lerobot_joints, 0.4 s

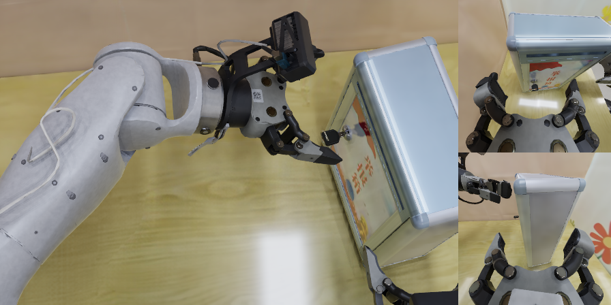R joints -127 -83 86 -125 -87 6 -12, 351 -226 205, 100 1 0, 1 -100 0, 121. L joints 27 -82 -32 -52 40 -49 -18, 508 -130 230, 5 -94 -34, -99 -10 11, 121. Camera 190 2 1023, 32 -1 -95, -3 -100 0
{"right_j1.pos": -126.9, "right_j2.pos": -83.3, "right_j3.pos": 86.1, "right_j4.pos": -124.6, "right_j5.pos": -87.5, "right_j6.pos": 6.4, "right_j7.pos": -12.1, "right_grip.pos": 100, "left_j1.pos": 26.6, "left_j2.pos": -82.4, "left_j3.pos": -31.8, "left_j4.pos": -52.1, "left_j5.pos": 39.9, "left_j6.pos": -49.4, "left_j7.pos": -17.9, "left_grip.pos": 100}

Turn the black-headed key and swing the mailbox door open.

{"right_j1.pos": -128.4, "right_j2.pos": -74.6, "right_j3.pos": 93.3, "right_j4.pos": -116.3, "right_j5.pos": -79.5, "right_j6.pos": -6.1, "right_j7.pos": -21.1, "right_grip.pos": 100, "left_j1.pos": 36.1, "left_j2.pos": -76.9, "left_j3.pos": -30.6, "left_j4.pos": -55.6, "left_j5.pos": 46.2, "left_j6.pos": -45.1, "left_j7.pos": 0.3, "left_grip.pos": 66}
